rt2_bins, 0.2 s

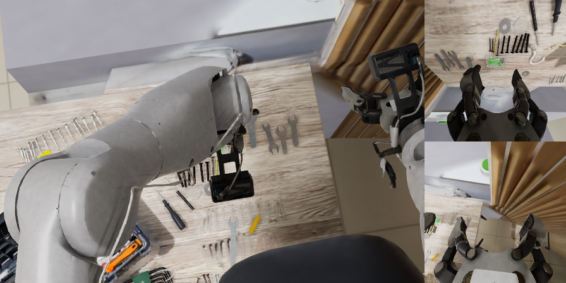R 463 -256 177, 81 10 -57, 14 -99 3, 121. L 427 23 54, 0 0 -100, -2 100 0, 62. Camera 170 63 1244, 21 -3 -98, -16 -99 0

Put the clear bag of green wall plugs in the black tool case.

0 128 128 128 128 128 128 0 130 126 126 128 127 127 121
